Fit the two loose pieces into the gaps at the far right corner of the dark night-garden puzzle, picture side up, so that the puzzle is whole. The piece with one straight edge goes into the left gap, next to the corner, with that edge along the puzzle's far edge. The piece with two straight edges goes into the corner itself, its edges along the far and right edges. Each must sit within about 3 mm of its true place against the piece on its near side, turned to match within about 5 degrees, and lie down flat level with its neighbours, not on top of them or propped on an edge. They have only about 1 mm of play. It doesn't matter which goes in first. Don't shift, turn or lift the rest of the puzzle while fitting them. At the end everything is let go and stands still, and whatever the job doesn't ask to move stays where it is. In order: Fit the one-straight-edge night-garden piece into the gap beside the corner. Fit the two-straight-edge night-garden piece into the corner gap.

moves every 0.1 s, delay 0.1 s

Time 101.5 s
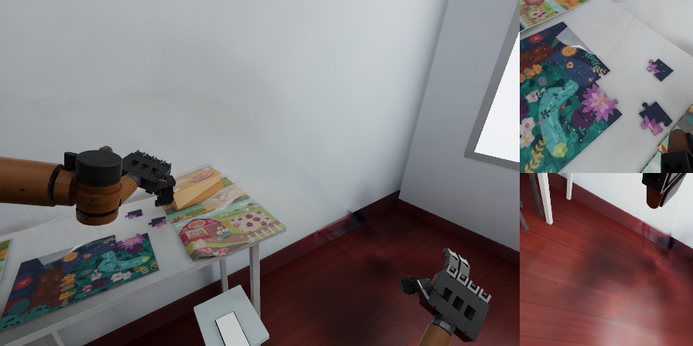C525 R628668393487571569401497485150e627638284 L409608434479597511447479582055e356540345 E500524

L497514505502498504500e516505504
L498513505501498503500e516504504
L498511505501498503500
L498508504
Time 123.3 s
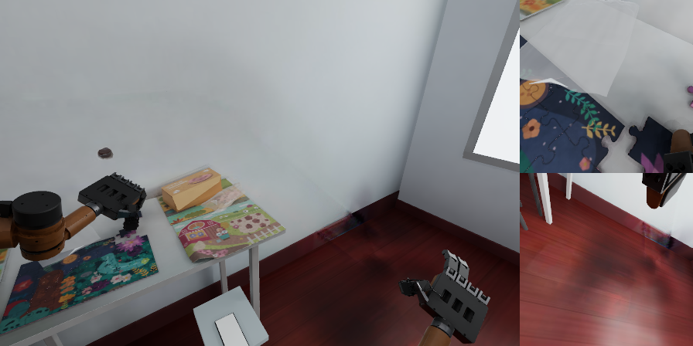C524 R629667395487571569401497484150e629636287 L383625433476596518461474588051e324562332 E500524

L502502501500494500500
hold
hold
hold
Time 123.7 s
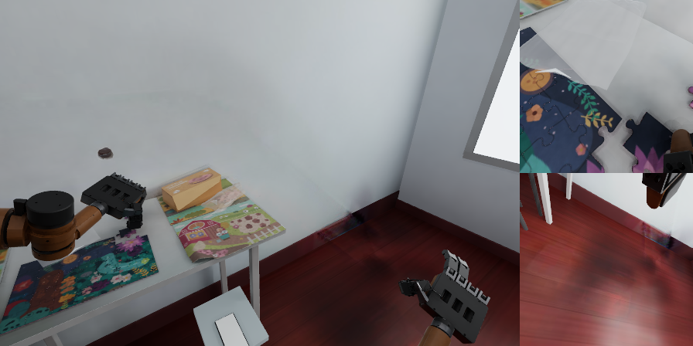C524 R630667395487571569401497484150e629636287 L383626434475596516455474586051e329561335 E500524

hold
L500500499
L500501499
L499502499
L499502499
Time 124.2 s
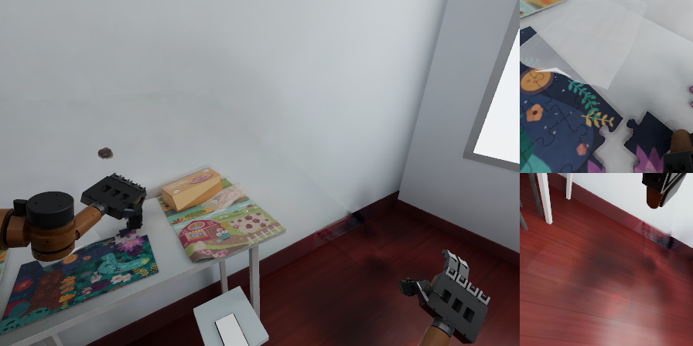C524 R630667395487571569401497484150e629636287 L383626434475596516455474586051e329561335 E500524

L500502499500499500500
L500501499
L500501499
L500502499
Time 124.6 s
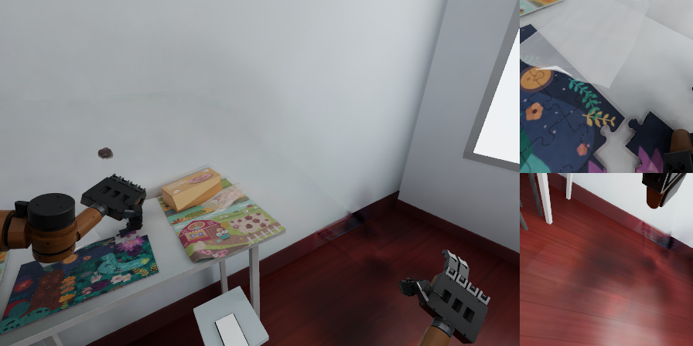C524 R630667395487571569401497484150e629636287 L383627433475596516454474585051e329561336 E500524

hold
hold
L500501500
hold
hold
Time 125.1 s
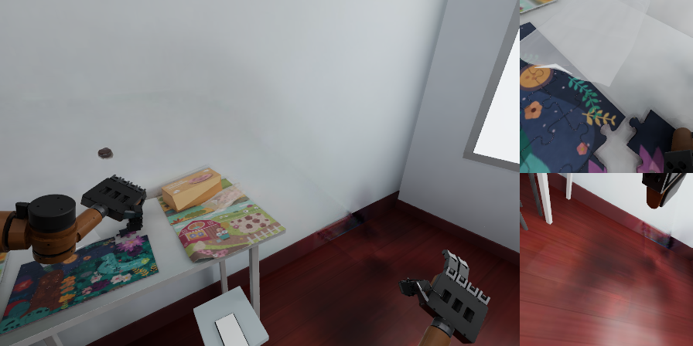C524 R630667395487571569401497484150e629636287 L383627433475596516454474585051e329561336 E500524

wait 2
L499500501
L499500502
L499500502
hold
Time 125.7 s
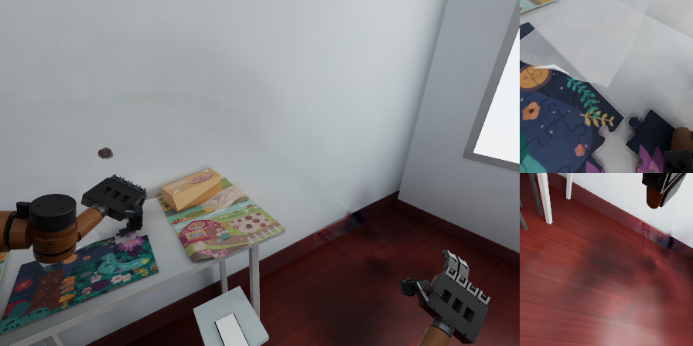C524 R629667395487571569401497484150e629636287 L383627434475596516454474585051e329561336 E500524

L500500501
L500500502
L499500502
L499500501
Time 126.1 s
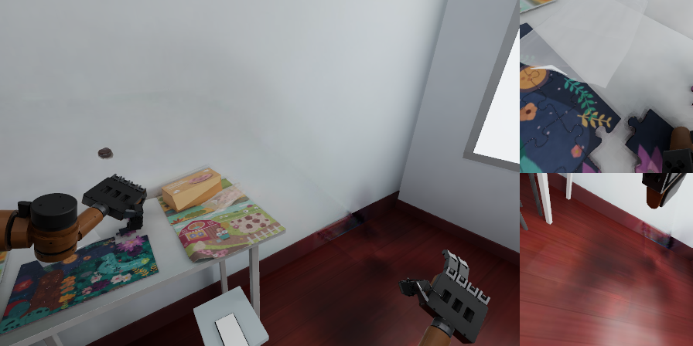C524 R629667395487571569401497484150e629636287 L383627435475596516454474585051e330561336 E500524

hold
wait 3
L500500501
L499500502
L499500502
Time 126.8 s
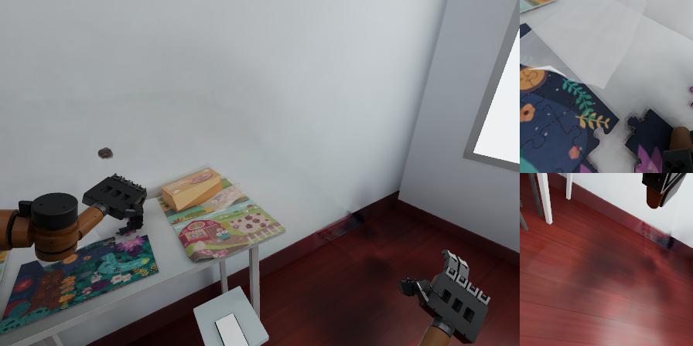C524 R629667395487571569401497484150e629636287 L383627435475596516454474585051e330561336 E500524

hold
L499500501
L499500502
L499500502
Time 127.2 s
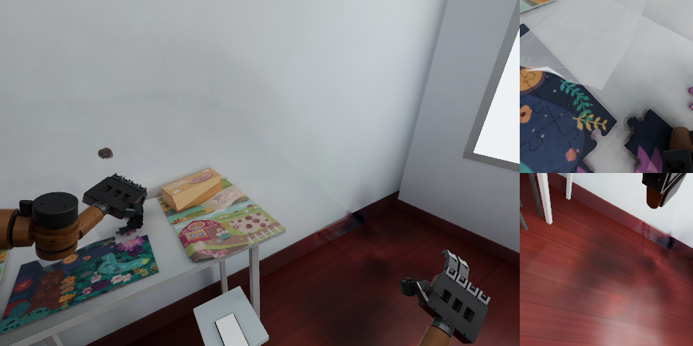C524 R629667395487571569401497484150e629636287 L383627436475596516454474585051e330561336 E500524

hold
hold
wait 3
L501501497
L501501495500502500500
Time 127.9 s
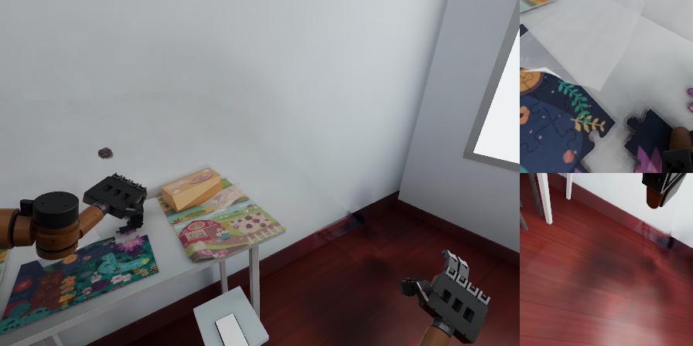C524 R629667395487571569401497484150e629636287 L383627436475596516454474585051e330561336 E500524

L501500495
L500499496
L501500496500502500500
L501500496
